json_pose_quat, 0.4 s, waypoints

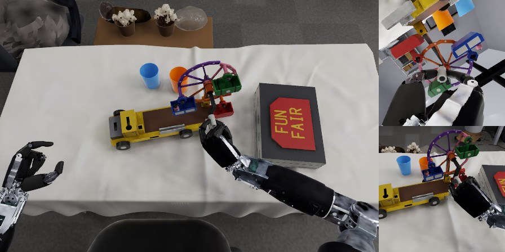R 415 -89 139, 98 19 -1, -16 85 50, 15, tips 28 23 142, 16 60 140, 2 26 75, -14 30 76, -32 34 79. L 313 306 172, 45 -88 14, 79 46 40, 44, tips -16 16 142, -6 82 138, 6 33 70, 22 35 69, 39 39 69. Camera 112 -23 772, 42 0 -91, -1 -100 0
{"right": {"position": [0.415, -0.089, 0.139], "rotation": [0.661, 0.119, 0.699, 0.246], "gripper": 0.015, "thumb": [0.028, 0.023, 0.142], "index": [0.016, 0.060, 0.140], "middle": [0.002, 0.026, 0.075], "ring": [-0.014, 0.030, 0.076], "little": [-0.032, 0.034, 0.079]}, "left": {"position": [0.313, 0.306, 0.172], "rotation": [0.710, 0.452, 0.477, -0.253], "gripper": 0.044, "thumb": [-0.016, 0.016, 0.142], "index": [-0.006, 0.082, 0.138], "middle": [0.006, 0.033, 0.070], "ring": [0.022, 0.035, 0.069], "little": [0.039, 0.039, 0.069]}}

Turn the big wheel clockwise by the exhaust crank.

{"right": {"position": [0.414, -0.082, 0.142], "rotation": [0.661, 0.117, 0.698, 0.249], "gripper": 0.000}, "left": {"position": [0.313, 0.307, 0.172], "gripper": 0.050, "thumb": [-0.016, 0.017, 0.142]}}
